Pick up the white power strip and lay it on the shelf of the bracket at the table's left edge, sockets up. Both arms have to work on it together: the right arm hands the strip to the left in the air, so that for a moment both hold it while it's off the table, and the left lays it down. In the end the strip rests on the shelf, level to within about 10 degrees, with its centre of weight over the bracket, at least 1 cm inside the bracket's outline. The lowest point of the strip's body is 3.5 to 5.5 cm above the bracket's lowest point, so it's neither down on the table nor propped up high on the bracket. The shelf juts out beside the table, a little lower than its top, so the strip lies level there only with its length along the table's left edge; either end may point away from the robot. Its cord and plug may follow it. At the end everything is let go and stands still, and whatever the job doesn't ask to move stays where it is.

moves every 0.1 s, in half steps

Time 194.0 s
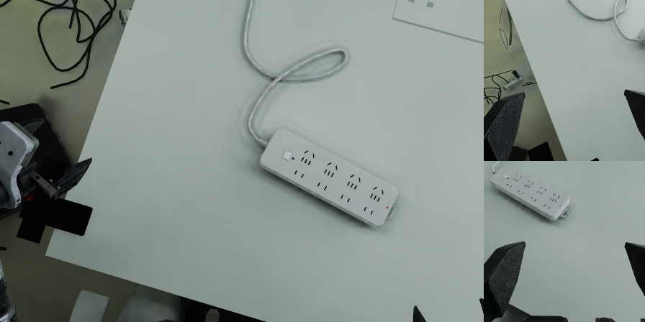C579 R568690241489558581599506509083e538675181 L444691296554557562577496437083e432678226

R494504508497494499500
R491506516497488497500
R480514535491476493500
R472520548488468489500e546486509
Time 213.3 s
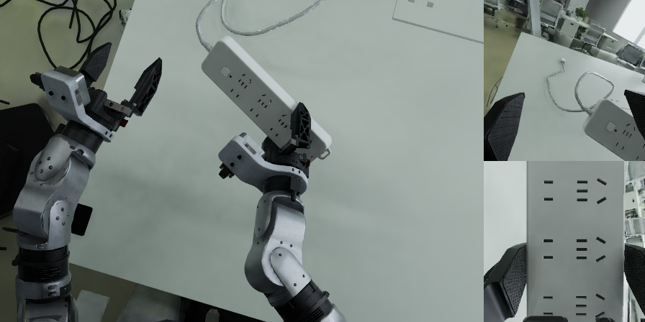C579 R519702305510541590547418532069e533681224 L469676322544506590582458462083e443683236

L542494528478480450500e526504520
L542504523473480452500e526504520
L545514518468484456500e526502520
L548524511464486458500e526502519
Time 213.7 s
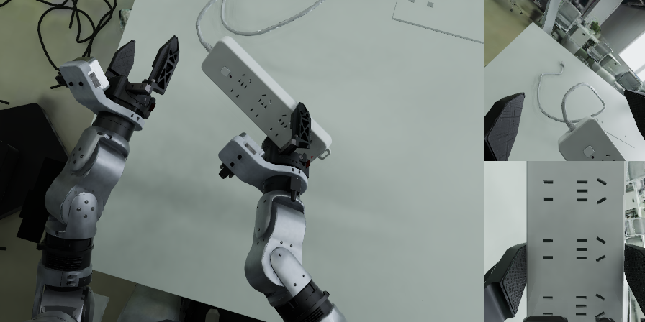C579 R519702305510541590547418532069e533681224 L474678326534511594572433482083e447684239

L550530504461490463500e526500519
L556536497458492466500e525500517
L559538492456496471500e526498519
L560538485457500473500e523498517
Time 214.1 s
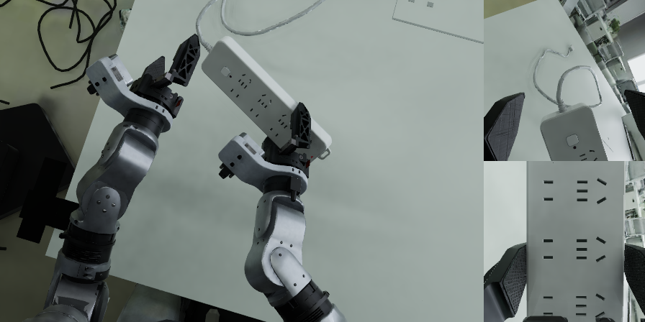C579 R519702305510541590547418532069e533681224 L482685326531529591558419506083e451684242

L560538479458502477500e522498515
L559534475460504482500e520498514
L557530476465506485500e519498512
L551524476470506487500e517498511
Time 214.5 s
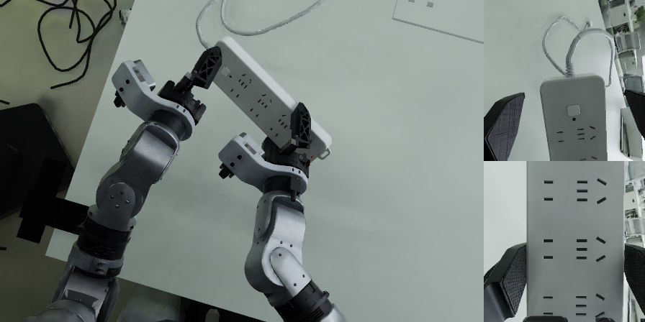C579 R519702305510541590547418532069e533681224 L489692322534547581550418526083e454683244

L544518476475506490500e514498510
L538510480481506494500e512498509
L530502487490506495500e509498507
L523496494496504495500e508498504
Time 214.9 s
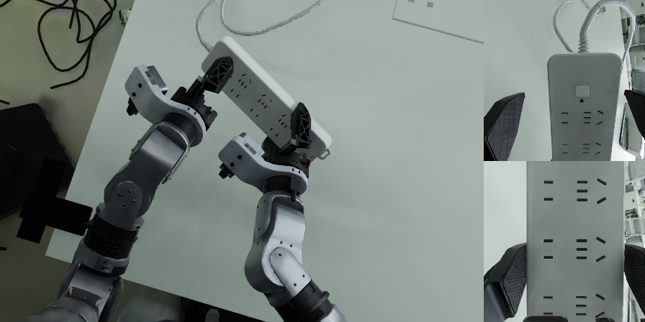C579 R519702305510541590547418532069e533681224 L493696319537555575548420535083e455683245

L518494496
L516492498
L516492498
L516492498
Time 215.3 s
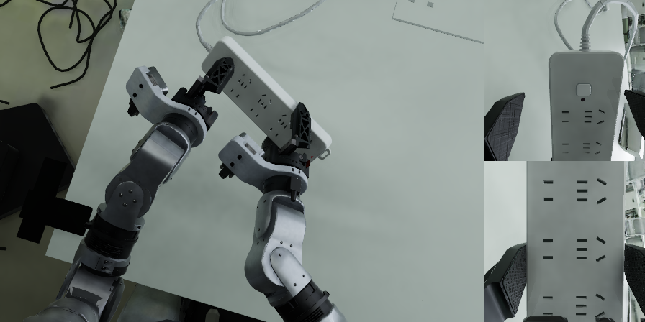C579 R519702305510541590547418532069e533681224 L493696319537555575548420535083e455683244

L516490498
L512492498
L506494500
L504496501
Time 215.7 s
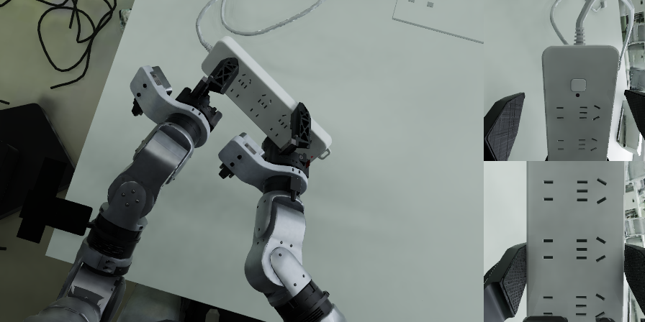C579 R519702305510541590547418532069e533681224 L495695318538554575548419534083e456683245

L503496501
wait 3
L501500502501502502500
L504500505
L507504508
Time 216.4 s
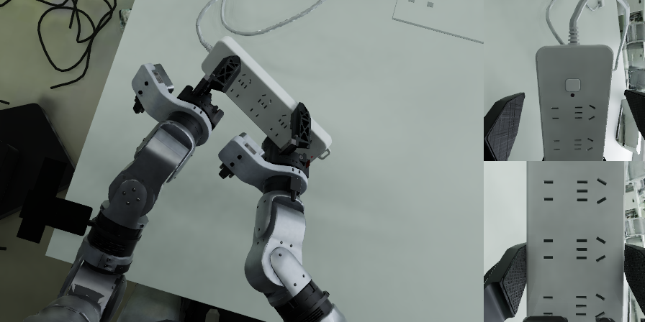C579 R519702305510541590547418532069e533681224 L496694319539554575548419533083e456683246

L510510509501502504500
L512514511
L514516510
L507512508
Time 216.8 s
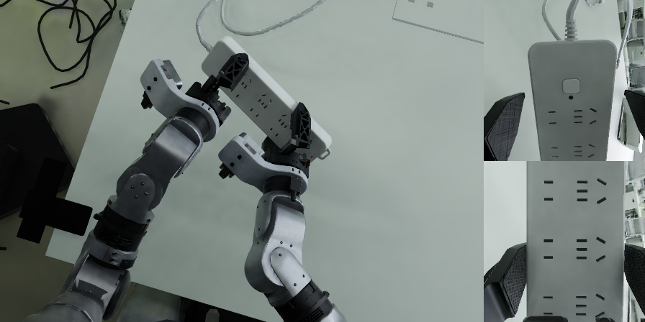C579 R519702305510541590547418532069e533681224 L498696321540554574549419532083e457682247

L506510506
L506508506
L510510509
L509510507
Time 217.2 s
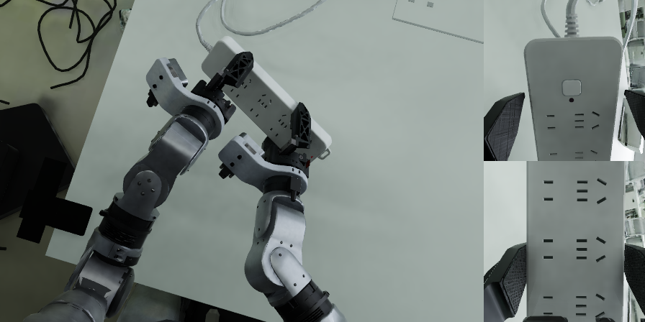C579 R519702305510541590547418532069e533681224 L500697322540554574549419532083e459682248

L506508506
L506508506
L504506505
L503504503
